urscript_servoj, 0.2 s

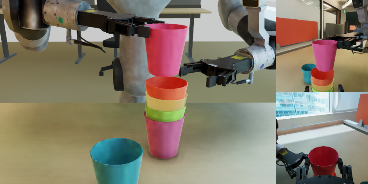R joints -14 20 -9 -128 13 23 45, 329 17 239, 41 91 -11, 91 -41 -1, 66. L joints 34 20 -8 -114 -18 -6 -55, 301 113 144, 56 -82 -7, -82 -56 3, 69. Camera 848 -1 305, -94 0 -34, 0 100 0
servoj([-0.2462, 0.3492, -0.1591, -2.2345, 0.2342, 0.4003, 0.7794]) # right
rq_move(12) # right
servoj([0.5902, 0.3415, -0.1409, -1.9906, -0.3177, -0.1072, -0.9636]) # left
rq_move(3) # left

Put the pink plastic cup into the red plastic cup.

servoj([-0.2361, 0.3388, -0.1703, -2.2248, 0.2279, 0.3945, 0.7710]) # right
rq_move(38) # right
servoj([0.6561, 0.3625, -0.2063, -1.9911, -0.3618, -0.1465, -1.0039]) # left
rq_move(0) # left
